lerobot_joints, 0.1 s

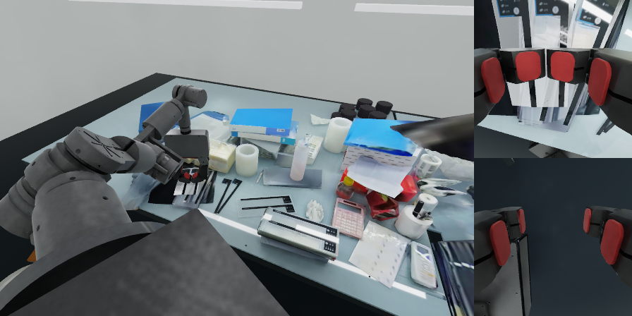R joints 92 -73 59 110 10 -94 -146, 368 -414 -127, 17 0 -99, 1 -100 0, 106. L joints -121 -50 83 -64 -29 104 -29, 448 786 7, 0 1 -100, 75 -67 0, 0. Torso joints 577. Base. Head 50 39. Camera 116 47 768, 50 61 -61, 78 -63 0
{"right_j1.pos": 91.5, "right_j2.pos": -73.0, "right_j3.pos": 58.6, "right_j4.pos": 110.5, "right_j5.pos": 10.2, "right_j6.pos": -94.0, "right_j7.pos": -146.0, "right_grip.pos": 100, "left_j1.pos": -120.9, "left_j2.pos": -49.6, "left_j3.pos": 82.6, "left_j4.pos": -64.3, "left_j5.pos": -29.5, "left_j6.pos": 103.6, "left_j7.pos": -28.6, "left_grip.pos": 0, "t1.pos": 576.6, "forward.pos": 0.0, "left.pos": 0.0, "turn_left.pos": 0.0, "pan.pos": 50.5, "tilt.pos": 38.6}

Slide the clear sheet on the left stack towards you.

{"right_j1.pos": 91.5, "right_j2.pos": -73.0, "right_j3.pos": 58.6, "right_j4.pos": 110.5, "right_j5.pos": 10.2, "right_j6.pos": -94.0, "right_j7.pos": -146.0, "right_grip.pos": 100, "left_j1.pos": -121.1, "left_j2.pos": -49.8, "left_j3.pos": 83.0, "left_j4.pos": -64.6, "left_j5.pos": -29.5, "left_j6.pos": 103.8, "left_j7.pos": -28.3, "left_grip.pos": 0, "t1.pos": 576.6, "forward.pos": 0.0, "left.pos": 0.0, "turn_left.pos": 0.0, "pan.pos": 50.4, "tilt.pos": 38.6}
